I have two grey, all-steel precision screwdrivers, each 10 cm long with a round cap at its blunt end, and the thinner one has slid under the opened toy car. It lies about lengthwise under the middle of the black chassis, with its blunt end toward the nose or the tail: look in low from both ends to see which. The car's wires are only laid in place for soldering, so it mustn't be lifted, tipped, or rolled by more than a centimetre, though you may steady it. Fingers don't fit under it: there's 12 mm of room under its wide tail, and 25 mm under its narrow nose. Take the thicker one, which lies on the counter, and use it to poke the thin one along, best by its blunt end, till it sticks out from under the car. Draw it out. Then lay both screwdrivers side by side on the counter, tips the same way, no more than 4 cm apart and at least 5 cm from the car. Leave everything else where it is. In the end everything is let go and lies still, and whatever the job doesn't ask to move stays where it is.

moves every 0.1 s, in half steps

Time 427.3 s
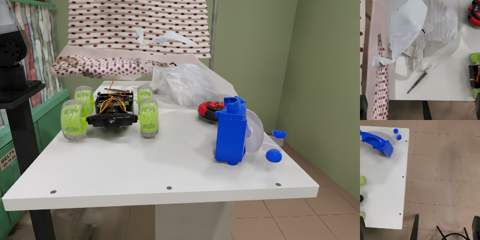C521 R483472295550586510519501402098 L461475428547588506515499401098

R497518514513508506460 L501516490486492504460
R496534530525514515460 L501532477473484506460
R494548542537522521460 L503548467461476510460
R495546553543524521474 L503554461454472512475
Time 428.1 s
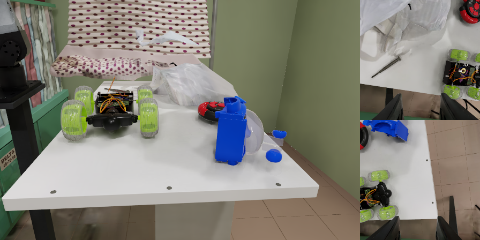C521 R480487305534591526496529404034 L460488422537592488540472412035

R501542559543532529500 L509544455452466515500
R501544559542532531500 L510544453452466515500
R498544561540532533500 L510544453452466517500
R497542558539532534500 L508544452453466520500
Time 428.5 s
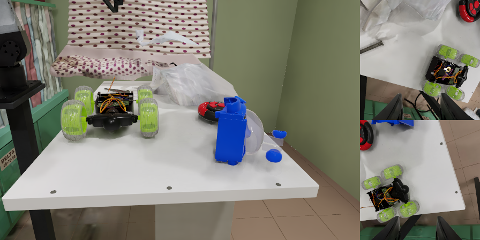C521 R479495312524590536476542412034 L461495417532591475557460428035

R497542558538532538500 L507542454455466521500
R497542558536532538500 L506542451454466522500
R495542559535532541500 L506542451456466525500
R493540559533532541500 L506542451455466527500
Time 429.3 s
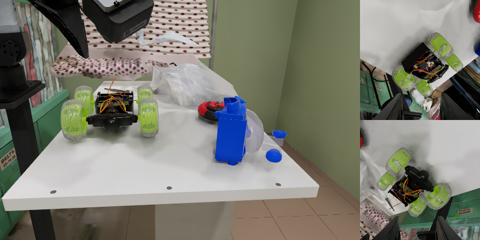C521 R477511326503584554436543436034 L462510407523585452585459467035

R489540556524532548500 L502538452459468535500
R488540555523532550500 L501538454459466535500
R488540553522532552500 L498540455460466537500
R489540551520532553500 L498538455460466537500
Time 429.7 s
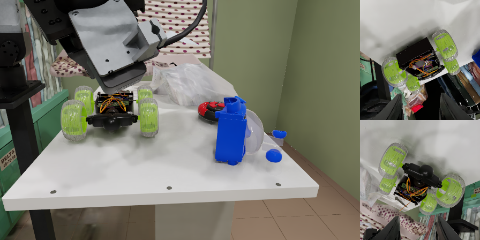C521 R477519332494579560420532450034 L463517402518580442594470487035

R488546547518532553500 L500544458462468538500
R487550544514532551500 L500550458466468539500
R487558538512530544500 L498558461471470535500
R489558532509528537500 L499558466478472528500
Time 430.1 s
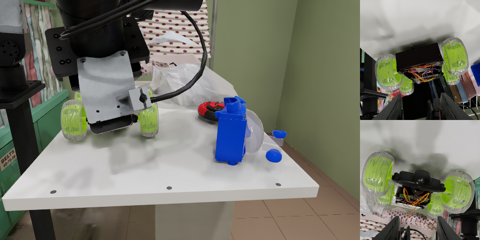C521 R476529337486575565408515463034 L463527398514575435599485505035

R491552527507524530500 L499552472481476523500
R495532521507518522500 L501532479486482516500
R498524518507516517500 L502526482487486514500
R494522517507514517500 L499524483487488513500
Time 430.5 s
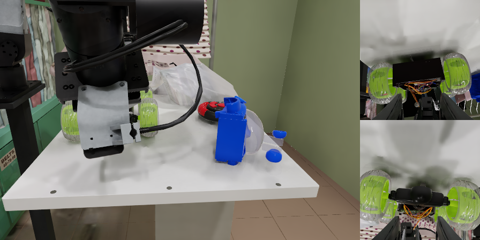C521 R476535338487574566405509471034 L464533397516574434599491514035

R490526516506512519500 L494528481487490514500
R487524514506510519500 L490526480489490515500
R487520513505508516500 L490520480489492515500
R487516513505508516500 L491516482489492513500
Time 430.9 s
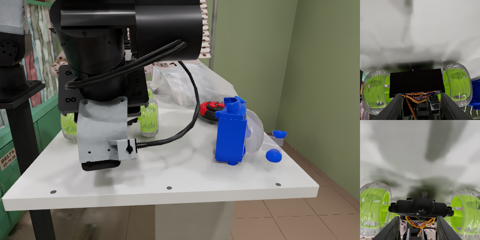C521 R476539339488573567403506475034 L464537396517574434598494518035

R487516513505508516500 L489518482489494513500
R485518512504506518500 L487518481487494514500
R483514511505506516500 L487514481487494513500
R483508511506504515500 L487508483490496511500
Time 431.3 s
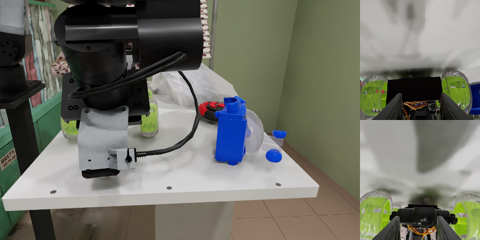C521 R476542339488573567403504478034 L465540396517573434598496521035

R482504511506502515500 L487502483490498511500
R483500511506502513500 L487500483490498509500
R482500509506502515500 L485498482490500509500
R482500509506502513500 L485498482490500509500
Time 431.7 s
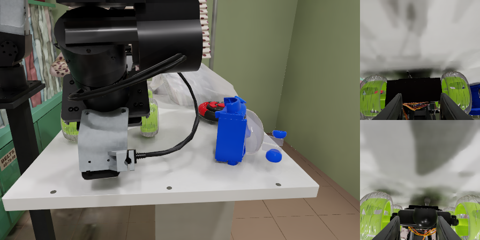C521 R477542339488573567402504479034 L465540396517573434598496521035

R482500509506500515500 L486498485490500509500
R483500507504500512500 L485500489492500510500
R485500506503500510500 L486500493495500509500
R489496502500500506500 L487500495496500507500
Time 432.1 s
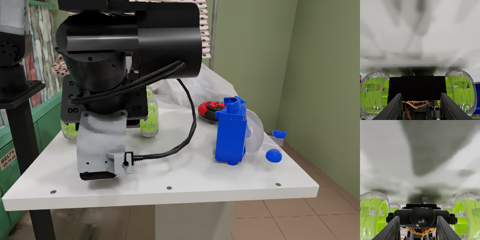C521 R475542341486571569402501479034 L464540394515571431598500522035

R492498499 L491500497
R492498497 L494500498
R494498498
hold
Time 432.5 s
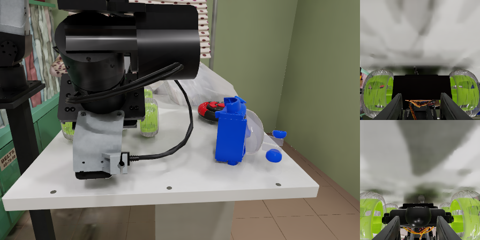C521 R474542341484571569402499479034 L463540394514571430598502522035

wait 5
R504498499
R504498499
hold
R503498499
R504498499
hold
hold
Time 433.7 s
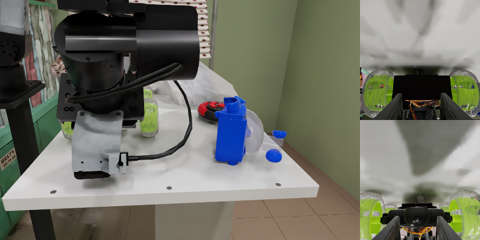C521 R474542341484571569402498479034 L463540394514571430598502522035

R503480499502488488493 L501486503507508486486
R503464497503476478493 L499470504512516472486
R503446497505464468500 L499456504517524462492
R503438497505456461500 L501444504522530453500
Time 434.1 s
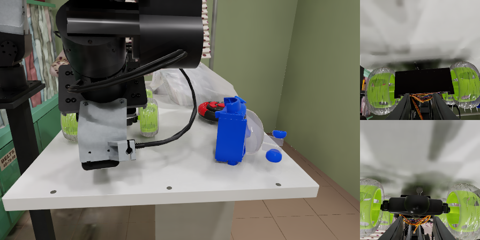C521 R475537341483571568405506470027 L463537394517571432598492516021

R500438494505452461500 L500442506527532452500
R494442492502450463500 L496448507528534455500
R490446492502450463500 L494450506530534455500
R487446494503448461500 L495448509531536453500
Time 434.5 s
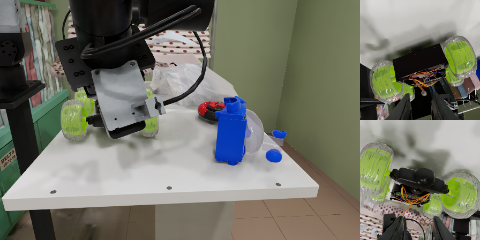C521 R475528341481572566416523451027 L462529394522573435596471501021

R487450500505448461500 L497446509533536454500
R490452505505448461500 L497446514534536455500
R490460511505448461500 L499446516537536453500
R490464516507448462500 L500444519538538452500
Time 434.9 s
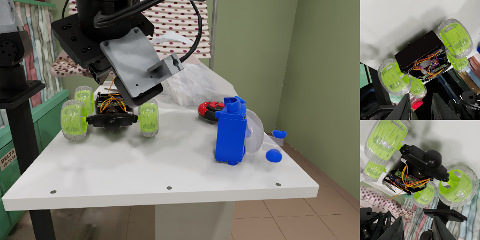C521 R474522343478574564434537434027 L459524394525576440588456482021

R491470520507448460500 L499444523540538452500
R494474525507448460500 L497444527540538452500
R493482532507450460500 L494446530541540453500
R496486537507450460500 L491448533541540453500
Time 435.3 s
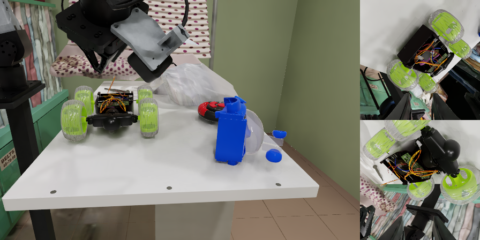C521 R472518348474575561458548423027 L457518396529579445574446461021

R497492541509450461500 L487450538543540453500
R499496546510450459500 L485452544543538455500
R502502549512450460500 L484452547545538456500
R507506553512450460500 L482452547546540457500
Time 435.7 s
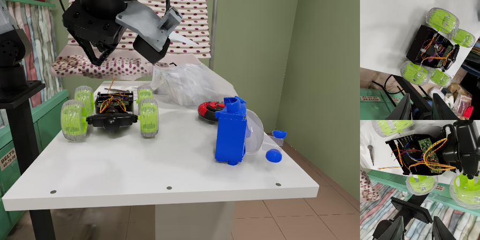C521 R468516354471576558485556419027 L452514399533581451557442442021

R515508556512452458500 L480454546548542459500
R518512559512452458500 L480454546548542459500
R518514559514450458500 L478454545549542462500
R521514562515450456500 L478454547548542464500
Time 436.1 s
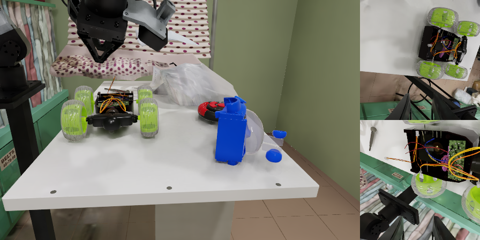C521 R466517362468578554512560421027 L448510404536583458537446424021

R521512562517450457500 L476454547550544464500
R520512564517450457500 L476456547551544467500
R520512564519450458500 L472460545551546469500
R520512564519450458500 L472460545553546469500
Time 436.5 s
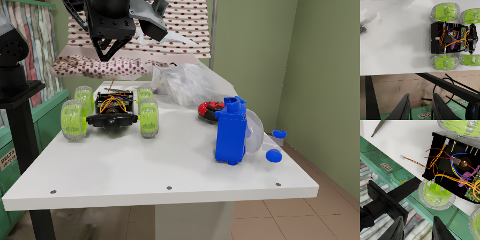C521 R464517370467579551538561430027 L443506409539585465516457411021

R520514566519450458500 L471464547552546471500
R519512568519448458500 L469464547553548474500
R519512568519448458500 L469466547555548476500
R517514567521448458500 L469468547555548476500
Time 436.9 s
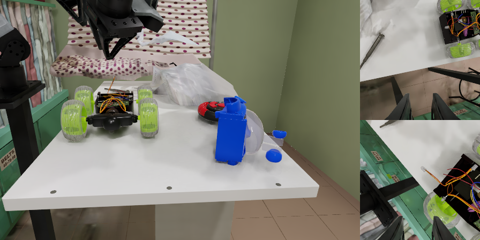C521 R463517379466581549561558447027 L438503415541587473494473404021

R516514565520448460500 L467472548554550478500
R515514567520448460500 L464474549555550481500
R517514569520448460500 L465476547556552483500
R513514568519448462500 L464476545556552485500
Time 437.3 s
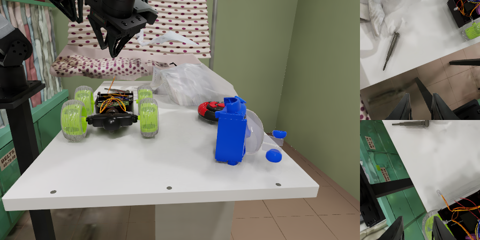C521 R462518388466582547580551468027 L433502421542588480474491404021

R513516566519448462500 L463476547555552487500
R512516565519446464500 L463476547556552490500
R510520563518446466500 L461478546555554493500
R507524560516446465500 L460480543556554496500
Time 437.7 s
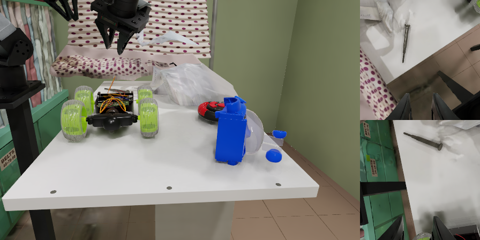C521 R462518398467582546591540493027 L427502427543589488455510411021

R505530553515446467500 L472480533546542497500
R504534550515446469500 L483482519534530499500
R507538549515446469500 L492482512526518498500
R507542547515446469500 L494482511520510498500
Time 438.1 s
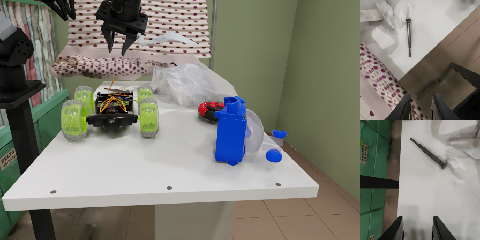C521 R461520405467583544594527519027 L425501429543590491444519419021

R506546544515446469500 L494482511518506498500
R506548544515446469500 L494482511517504499500
R507554542515446469500 L495484509513502498500
R507558541517446470500 L496490507508500501500
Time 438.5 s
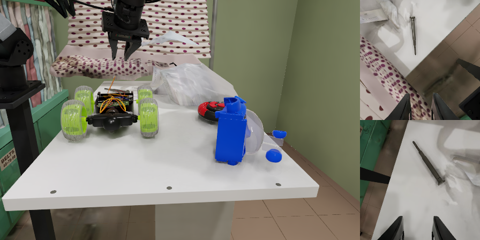C521 R461525411467584542589514543027 L425499430543590496442524422021

R508562539517444470500 L497498503
R512564540517444470500
R514560541519448470500
R510558533515452474500
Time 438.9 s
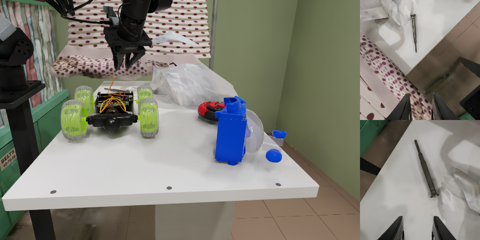C521 R461532415466585540577501563027 L424499430543590497442525423021

R509552529514458477500
R512538525512470483500
R511536523510474484500
R510536520509476486500
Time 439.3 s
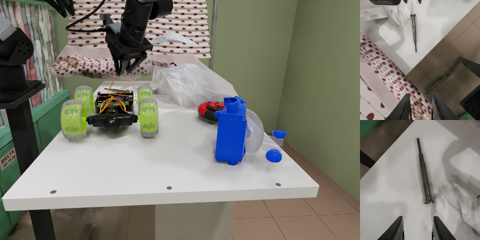C521 R461535418467586539568492573027 L424499430543590497442525423021

R508538520506476487500
R506542519506478489500
R504544518506478489500
R504544514504480489500
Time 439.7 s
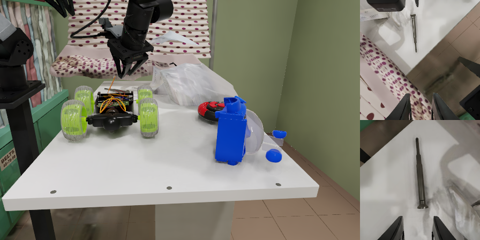C521 R461537420467586539561488579027 L424499430543590497442525423021

R504536512503484491500
R505530510503488492500
R506526508502492494500
R506528506501494496500
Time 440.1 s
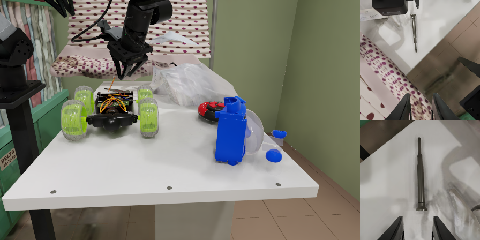C521 R461538420467586539557485581027 L424499430543590497442525423021

R506528506
R506524506
R506516508
R506504508
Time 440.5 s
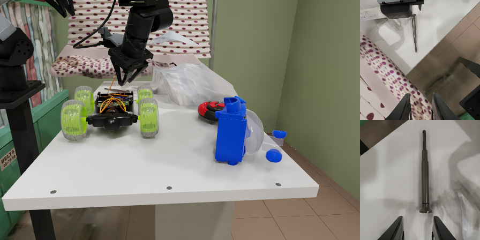C521 R461542420466587536555487582027 L424499430543590497442525422021

R506496508
R504494508
R502494505
R503496503
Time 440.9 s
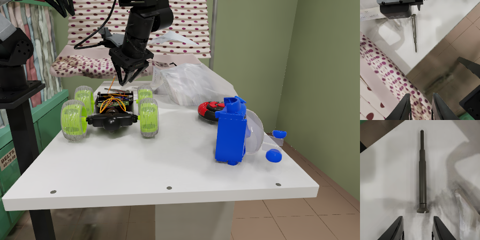C521 R462542420467587537555486582027 L424499430543590497442525422021

R501496503
R500496500
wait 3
R498512506
R498524512
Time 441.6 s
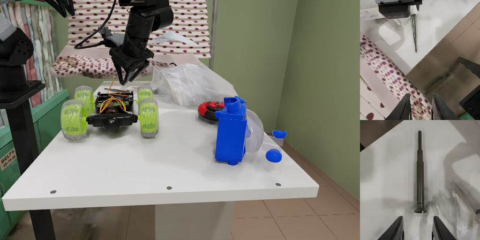C521 R462541421468587538555485582027 L424499430543590497442525422021

R499532516
R497530514
R497532509
R498528506
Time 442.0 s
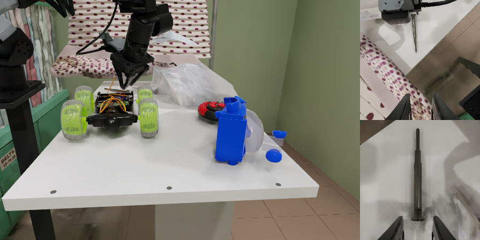C521 R462545423467587538554484583027 L424499430543590497442525422021

R500526506
R498528506
R497534501
R496538499495504502500
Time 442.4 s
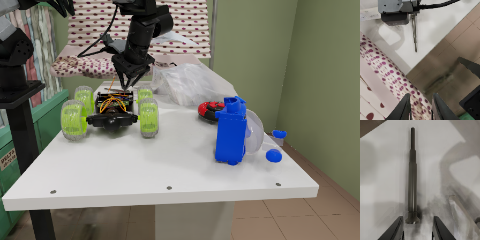C521 R462546424468586540554482582027 L424499430543590497442525422021

R496538499495504502500
R494536494494504504500
R494530494494504504500
R494528492492504504500
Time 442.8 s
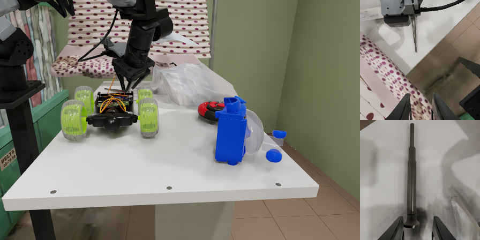C521 R462548424468586540554482582027 L424499430543590497442525422021

R494522494494504504500
R494520494494504504500
R494520494494504504500
R496514494495502502500
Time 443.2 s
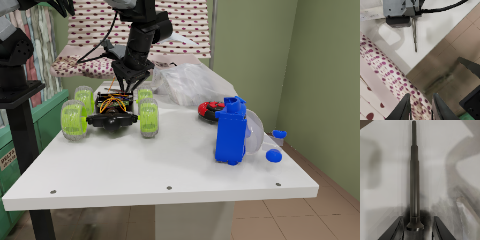C521 R462549424468586539555484582027 L424499430543590497442525422021

R499510497
R499508497
R499504497
hold
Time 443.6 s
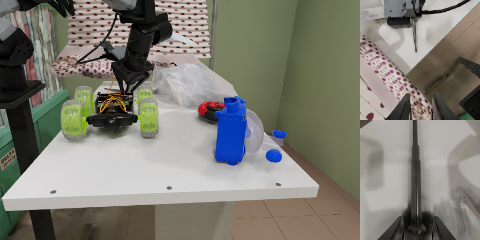C521 R462550424468586538556484582027 L424499430543590497442525422021

hold
R501502498500500500472
R502502501500500500472
R500500500500500500487
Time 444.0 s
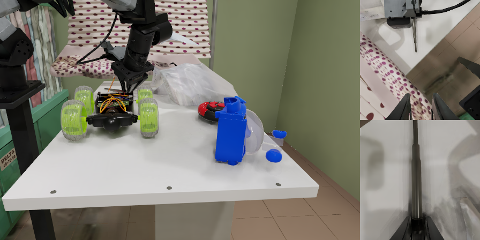C521 R462550424468587538556485582014 L424499430543590497442525422021

R501500498500500500487
R502500501500500500487
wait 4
R503454492499506502490
R503408484497514503490
R505364474497520503490
R505326468499524504490
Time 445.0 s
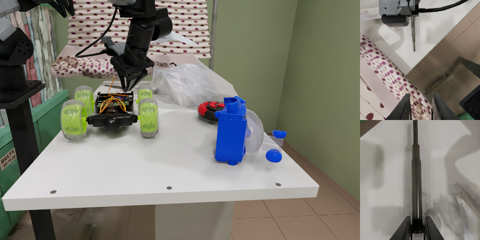C521 R462546423468587537560489579014 L424499430543590497442525422021

R503344472502520501490
R507336448504522501490
R513340418501524503490
R511372424499520504490
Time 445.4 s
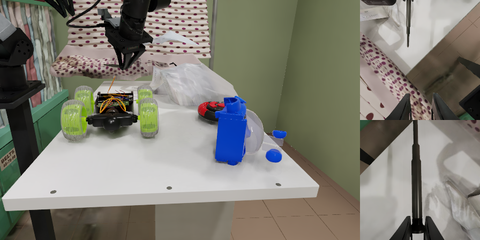C521 R463529417471587539567490574014 L424499430543590497442525422021

R516394421501520503490
R511420417501518503490
R505430405499516504490
R512426434507514498490
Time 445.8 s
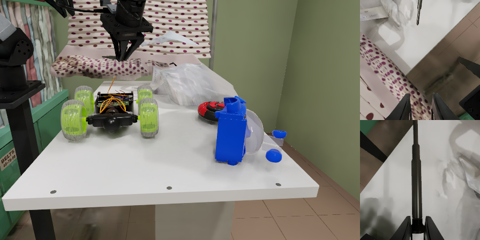C521 R464523404470588536573497568014 L424499430543590497442525422021

R518420436510514495490
R516428429510514495490
R515434414510516497490
R516438436510512495490
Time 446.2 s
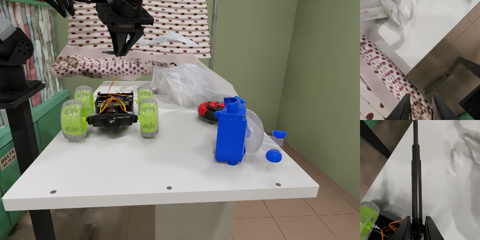C521 R466519393472589537578499562014 L424499430543590497442525422021

R518444436513512494490
R512456432513510494490
R510466415510512497490
R512460434512510496490
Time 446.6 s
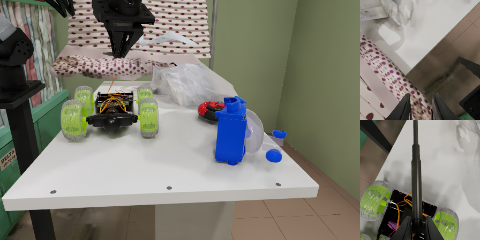C521 R469519381473589537583502555014 L424499430543590497442525422021

R515462437513508492490
R509468436513506492490
R508476420513508494490
R508470439513506494490
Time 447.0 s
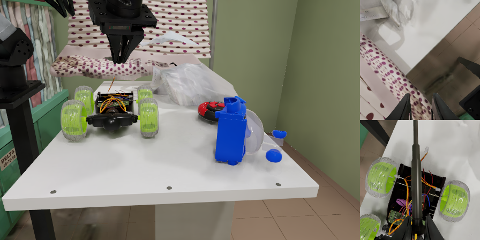C521 R471520370476589538587502549014 L424499430543590497442525422021

R510470440513506492490
R507474437513504492490
R504482421513506494490
R504476440513504494490
